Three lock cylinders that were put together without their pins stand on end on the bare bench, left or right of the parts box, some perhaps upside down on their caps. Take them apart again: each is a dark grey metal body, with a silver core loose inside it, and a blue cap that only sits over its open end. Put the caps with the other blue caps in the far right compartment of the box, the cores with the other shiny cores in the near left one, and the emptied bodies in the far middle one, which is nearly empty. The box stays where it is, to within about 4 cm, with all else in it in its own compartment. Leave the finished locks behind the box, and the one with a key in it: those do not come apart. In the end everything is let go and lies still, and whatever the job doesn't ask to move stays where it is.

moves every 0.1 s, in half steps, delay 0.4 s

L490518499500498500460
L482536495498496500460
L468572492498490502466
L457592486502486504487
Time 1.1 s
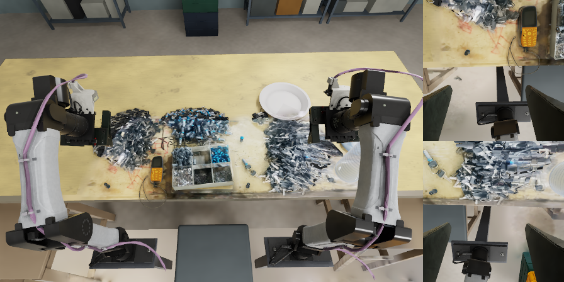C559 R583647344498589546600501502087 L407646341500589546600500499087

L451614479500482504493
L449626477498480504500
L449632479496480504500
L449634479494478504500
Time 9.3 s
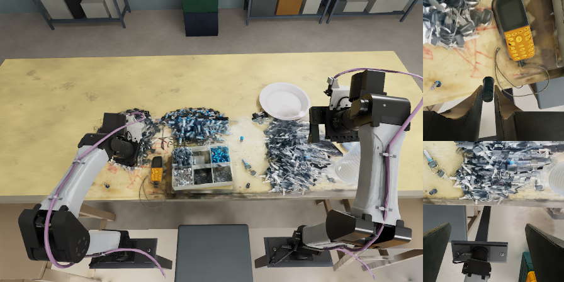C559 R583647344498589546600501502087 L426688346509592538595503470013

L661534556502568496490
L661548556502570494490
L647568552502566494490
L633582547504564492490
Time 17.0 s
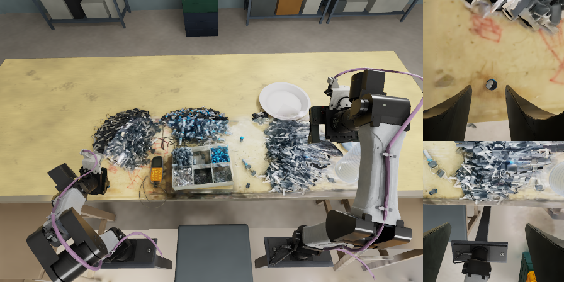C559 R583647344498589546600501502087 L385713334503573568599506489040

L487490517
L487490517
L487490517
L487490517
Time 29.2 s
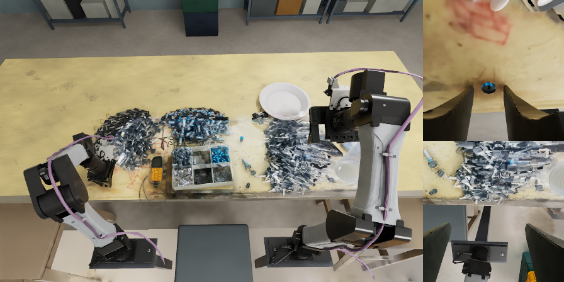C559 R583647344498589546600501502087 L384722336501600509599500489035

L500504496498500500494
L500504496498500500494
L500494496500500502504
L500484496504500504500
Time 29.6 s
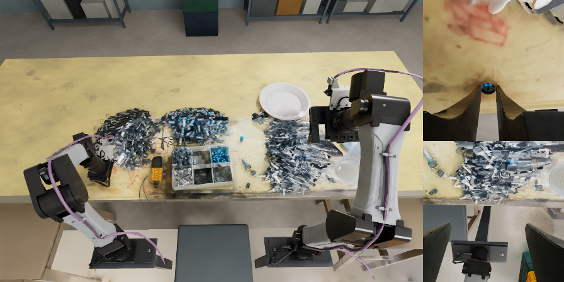C559 R583647344498589546600501502087 L384722336502600509599499488018

L500462496512500507500
L500442496519500511500
L502432494521500513500
L502434496521498511500
L506460492512500505500
L507478488506500502500
L507488486
L507488488
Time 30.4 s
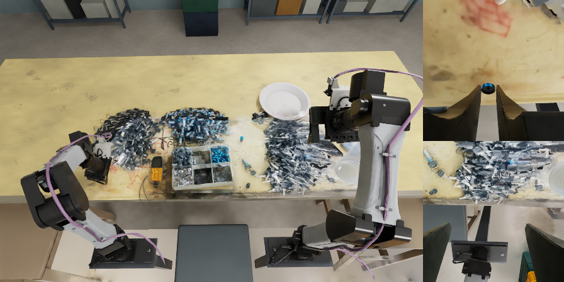C559 R583647344498589546600501502087 L383716337497599517599505489018

L507486488
L505486488
L504486492
L504492494
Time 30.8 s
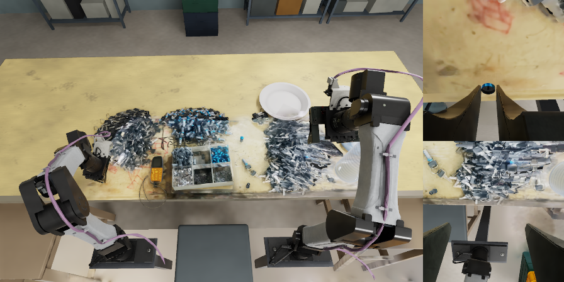C559 R583647344498589546600501502087 L383714337495598519599507489018

L504498494
L504502494
hold
hold
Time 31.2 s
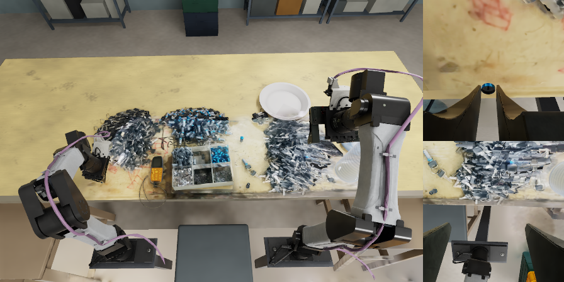C559 R583647344498589546600501502087 L383712336494598521599508489018

hold
hold
L518492505502502500500
L537484510502504500500
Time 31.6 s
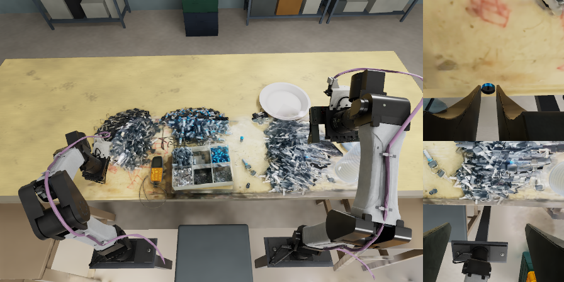C559 R583647344498589546600501502087 L383712336495598521599508489018

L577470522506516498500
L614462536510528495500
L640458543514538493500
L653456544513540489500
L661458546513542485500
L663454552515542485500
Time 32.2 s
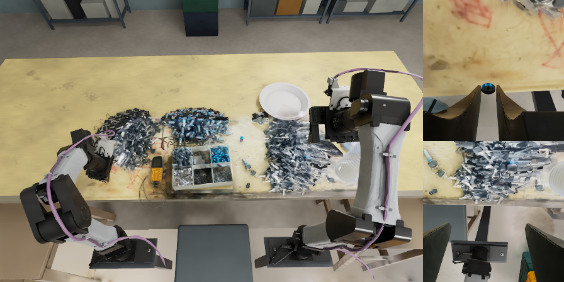C559 R583647344498589546600501502087 L391709337496597522598508483018

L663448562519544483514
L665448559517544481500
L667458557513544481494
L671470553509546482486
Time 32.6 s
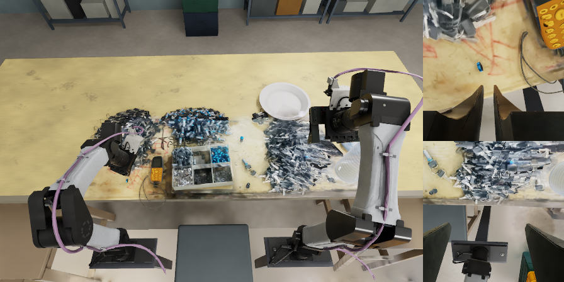C559 R583647344498589546600501502087 L415704342505596526591506459011

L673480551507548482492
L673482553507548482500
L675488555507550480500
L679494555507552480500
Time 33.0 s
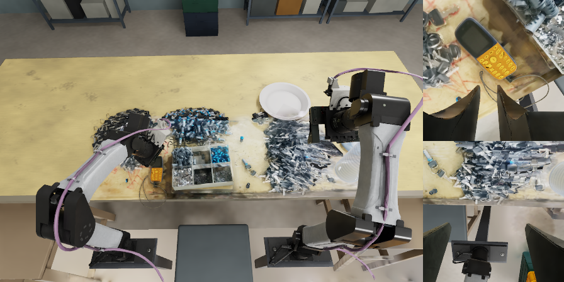C559 R583647344498589546600501502087 L440696350519593532577506437015

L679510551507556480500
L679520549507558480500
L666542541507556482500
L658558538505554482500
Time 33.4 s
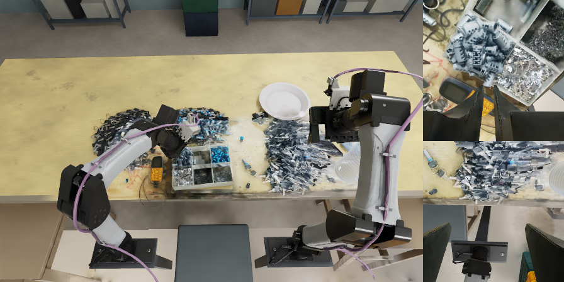C559 R583647344498589546600501502087 L466694357534590528560502420011

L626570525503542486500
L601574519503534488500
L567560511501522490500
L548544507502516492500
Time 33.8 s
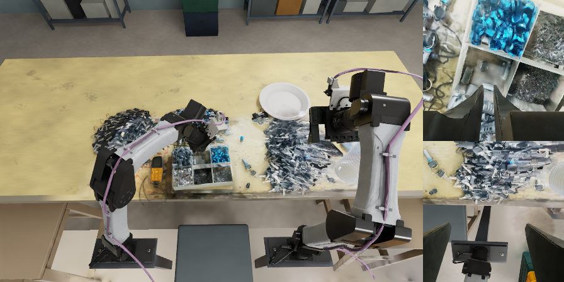C559 R583647344498589546600501502087 L491698365547586519537501407011

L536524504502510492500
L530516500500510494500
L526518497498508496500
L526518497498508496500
